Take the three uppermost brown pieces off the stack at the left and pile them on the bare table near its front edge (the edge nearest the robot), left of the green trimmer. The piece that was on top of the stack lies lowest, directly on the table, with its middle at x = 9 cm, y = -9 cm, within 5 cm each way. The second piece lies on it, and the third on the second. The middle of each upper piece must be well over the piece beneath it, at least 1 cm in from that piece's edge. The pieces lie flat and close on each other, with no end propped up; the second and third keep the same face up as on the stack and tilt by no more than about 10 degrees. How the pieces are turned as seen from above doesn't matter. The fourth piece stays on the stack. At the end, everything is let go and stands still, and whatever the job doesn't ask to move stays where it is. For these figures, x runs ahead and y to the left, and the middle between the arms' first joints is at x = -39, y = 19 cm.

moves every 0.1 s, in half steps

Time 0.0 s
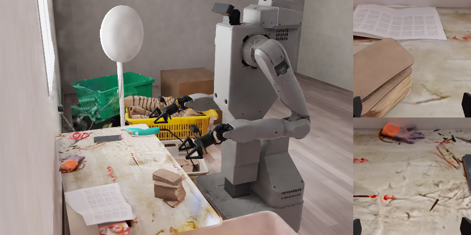C520 R467689754413537466464501593089e617678806 L508690643412537470467499595089e657677698

R497500527500490500500 L492502480499514497500
R497504550501478496500 L484504462498528495500
R493504574505474498500 L480502442494532494500
R494506572505472498500 L476494441491534495500
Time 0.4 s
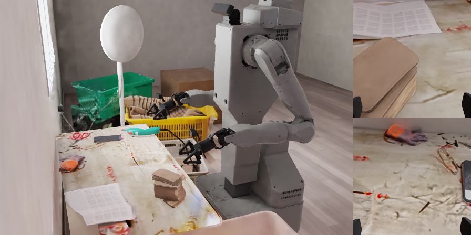C520 R464687765418536455452500588089e613677818 L507692636410541486485501599089e657678682

R498512565504472495500 L474498453495536496500
R498512565504472495500 L474504453495536496500
R496508564503472497500 L473504446495534496500
R495508568505474498500 L473500444493532495500
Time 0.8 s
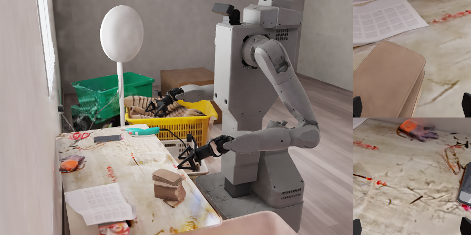C520 R463687777429537440435499576089e606671836 L503695629411545508511502599089e654675659

R496510566506474496500 L470502453495534496500
R497510567504474495500 L469504457495534496500
R497510563504476495500 L469506461495530496500
R496510554503480497500 L471506473497526497500
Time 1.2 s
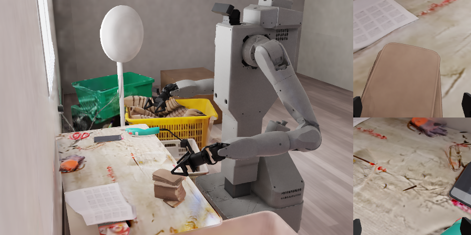C520 R461686791441540430423498564089e600665849 L498698621417549527533504594089e648671640

R498508542501484496500 L475504481496520499500
R501508522501490496500 L482498490498512499500
R502508518501492496500 L486498497500510500500
R504508518499492496500 L487502502500510500500
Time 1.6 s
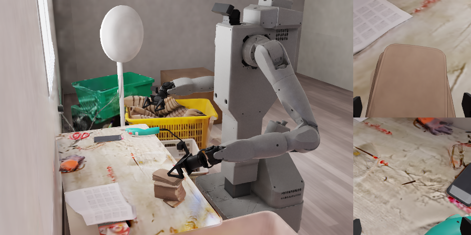C520 R460687795447541425418498557089e596662855 L496699620421550535542504591089e643669633

R503508520499492496500 L484504503500510500500
R499508521501494498500 L486496497499508502500
R504506514501494498500 L486494497499508502500
R504506514501494496500 L489498500499508502500
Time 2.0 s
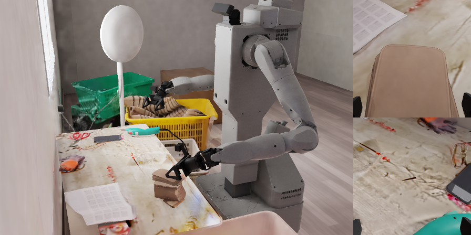C520 R460687799451541423415498553089e594660858 L494701620423550539547504588089e640668631

R504506514499494496500 L489500502500508500500
R501506515499496496500 L489498500500508500500
R502506507 L490494499
R504506501 L491490497
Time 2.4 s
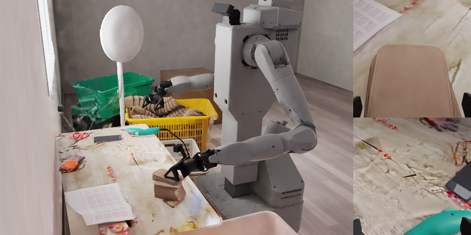C520 R460687801453542422414498551089e593658859 L494701620425551542551503586089e638668629

R505506498 L493492502
R505506498 L495494502
R505506498 L495494502
R503504499 L497496501
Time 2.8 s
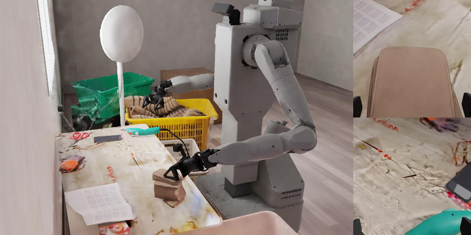C520 R460687801453542422414499551089e593658859 L493701619425550542551504586089e638668628

R502504501
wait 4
L494506506
L488512509
L487512508
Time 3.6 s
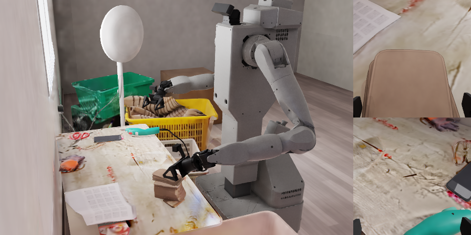C520 R460687802453542422414499551089e593658859 L492702621425550543552503585089e637668629

L488510504
L490508503
L490508503
L490510503
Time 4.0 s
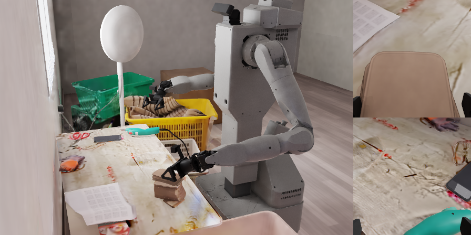C520 R460687802453542422414499551089e593658859 L490704622425550543552503585089e635669629

L490510503
L494506500
L497502497
L498500495
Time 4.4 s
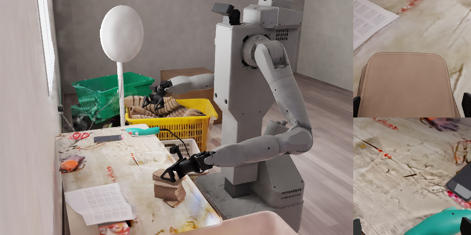C520 R460687802453542422414499551089e593658859 L490705623425550543552503586089e634669630

L497500497
hold
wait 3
L497504501
L493510502
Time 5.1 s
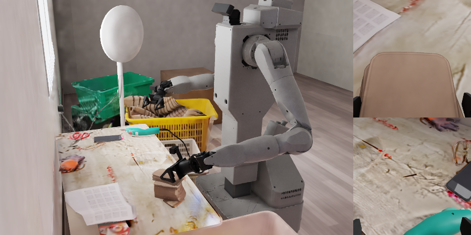C520 R460687802453542422414499551089e593658859 L489705622425550543551504586089e634670630

L490512503
L492508504
L497502503
hold
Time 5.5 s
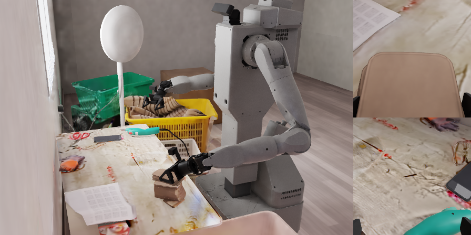C520 R460687802453542422414499551089e593658859 L488706623425550543551503586089e633670631

hold
hold
L500498500500500500485
L500500500500500500485
L500500500500500500492
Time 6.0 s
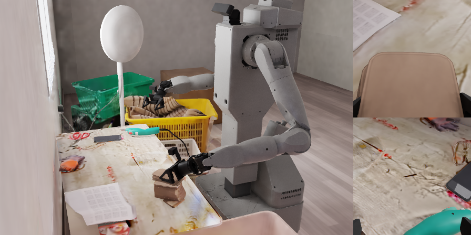C520 R460687802453542422414499551089e593658859 L488706623425550543551503586082e633670630

L500500500500500500492
L500500500500500500492
L500488500
L500478500
L498458506
L497446509
L498460506
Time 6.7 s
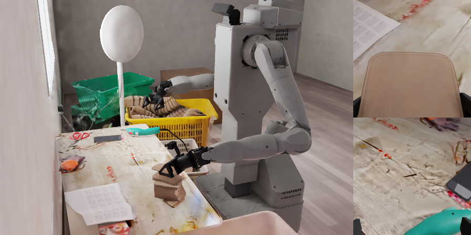C520 R460687802453542422414499551089e593658859 L487699625425550543551504586082e633670630

L501486503
hold
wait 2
L494500528
L488500557
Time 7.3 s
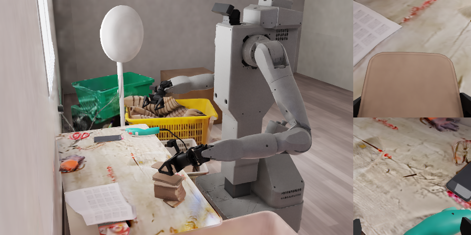C520 R460687802453542422414499551089e593658859 L486698626425551542550504586082e633670630

L483498577500504500490
L483498585
L482498574
L479492571501502503490
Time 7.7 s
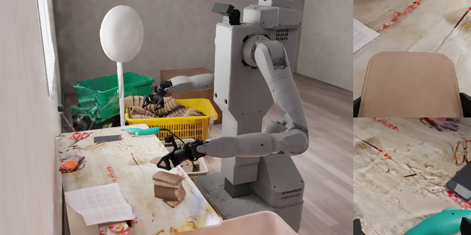C520 R460687802453542422414499551089e593658859 L484699642426551544552503585082e632673635

L476492572501504503490
L476496572
L478496573499504502490
L478496573
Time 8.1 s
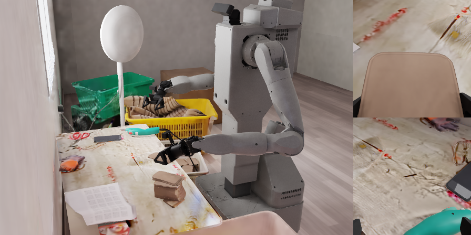C520 R460687802453542422414499551089e593658859 L481700656427552545554503584082e628676640

L478496573499504502490
L476496572
L478496573501504503490
L478496573
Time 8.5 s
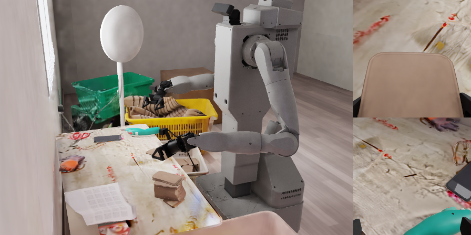C520 R460687802453542422414499551089e593658859 L477702670428552547556503583082e625679645

L478498573501504503490
L476498572
L477500570
L478502569499502502490
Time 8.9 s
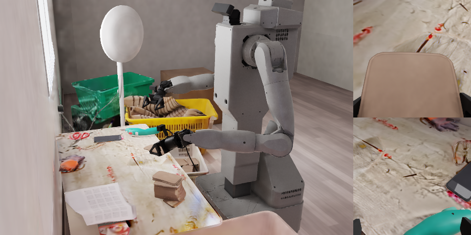C520 R460687802453542422414499551089e593658859 L474703684429551549558503581082e621682652

L479506571
L477506570499504502490
L477504570
L477506570502504501490
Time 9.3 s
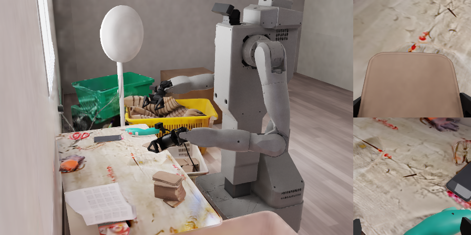C520 R460687802453542422414499551089e593658859 L471705698430551550560503580082e616684658

L477506570
L477508570
L477508570499502502490
L478510573
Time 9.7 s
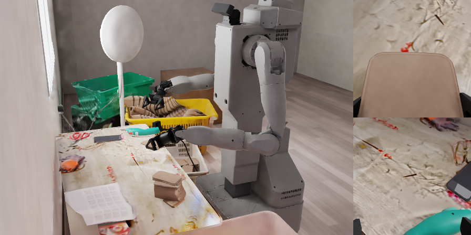C520 R460687802453542422414499551089e593658859 L467708712431551552561503579082e612686665

L477510570499504502490
L478508569
L478508569
L477510570501502503490
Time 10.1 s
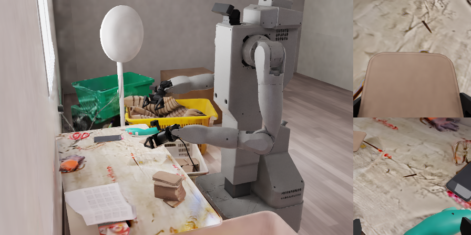C520 R460687802453542422414499551089e593658859 L464712725432552552563503578082e607687673

L478514573
L479514571
L478514569501502503490
L479514571
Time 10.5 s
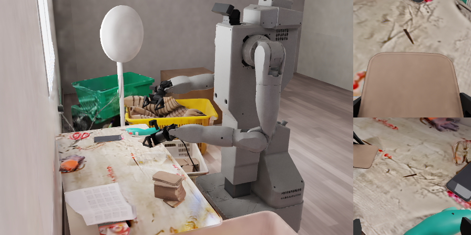C520 R460687802453542422414499551089e593658859 L461717739433551554564503577082e603687681

L477518570500504500490
L478518569
L478518567
L479518560
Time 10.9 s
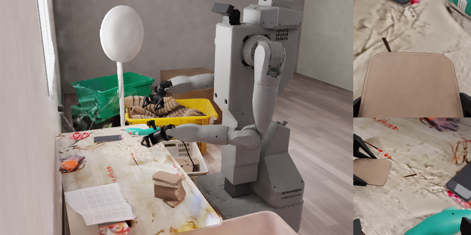C520 R460687802453542422414499551089e593658859 L458722751434552554565502576082e597687688

L487514544501502503490
L488512534e477496505
L488510528e475496498
L486514521499502502490
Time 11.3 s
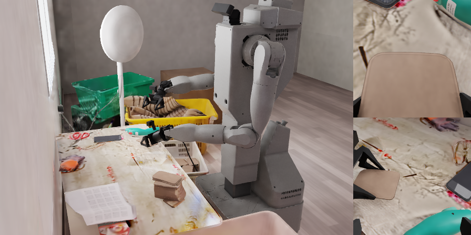C520 R460687802453542422414499551089e593658859 L457725759434551556566503575082e594686691

L488510515
L491508514
L492498516
L494500511
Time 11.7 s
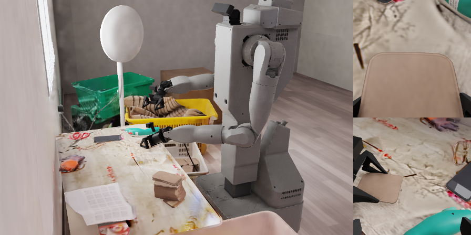C520 R460687802453542422414499551089e593658859 L456728760434551555566503575082e592686692

L495504507e486498486
L495510502e485498482
L494510498
L493508489
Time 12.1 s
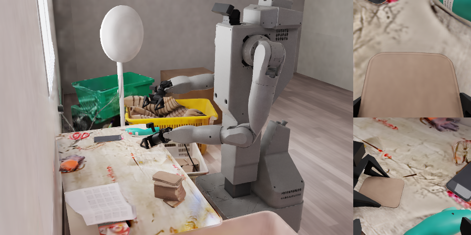C520 R460687802453542422414499551089e593658859 L456730763434550556566503575082e591686690

L496502494
L497502497
L497502497
L499502497
hold
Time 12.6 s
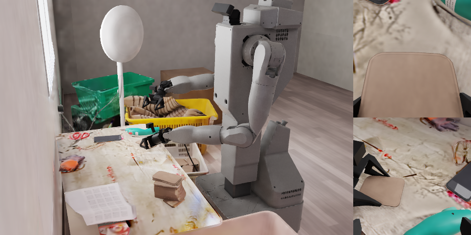C520 R460687802453542422414499551089e593658859 L455730762434550556566503575082e590686690

hold
hold
L501502498498502499514
L501500498500502500509
L501496498500500500507
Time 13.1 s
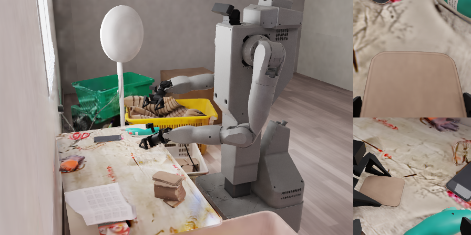C520 R460687802453542422414499551089e593658859 L455730762434550556566503575088e590686689

L500490500
L504466489500502500500e499500472
L508440477500504500500e503502456
L509434457
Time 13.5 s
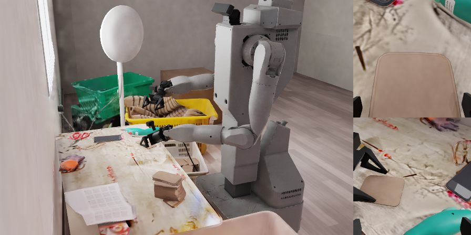C520 R460687802453542422414499551089e593658859 L457724758435552556567503574089e591686685

L509440450501504503500
L516452444
L521460442
L520464437
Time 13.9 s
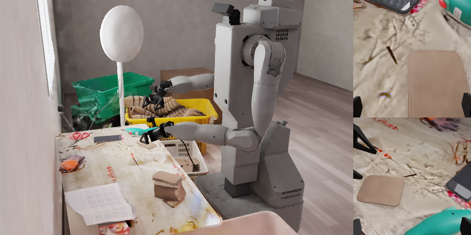C520 R460687802453542422414499551089e593658859 L458715746435551557567504574089e595686675

L525470441
L527476442
L526476439502500501500
L526478439
